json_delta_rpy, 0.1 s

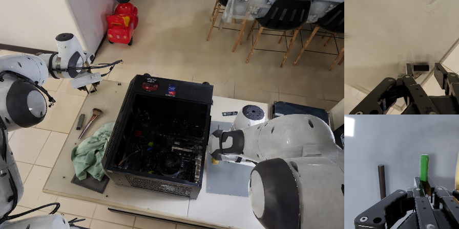R 473 -243 24, 0 0 -100, 0 100 0, 12. L 694 487 22, 0 0 -100, -58 82 0, 37. Camera 56 -62 966, 51 10 -85, 19 -98 0

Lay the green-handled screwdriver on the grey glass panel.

{"right": {"rotation": {"roll": -0.1, "pitch": 0.0, "yaw": 0.1}, "grip": 0.33}, "left": {"position": {"x": -0.2, "y": -0.3, "z": -1.7}, "grip": 0.43}}
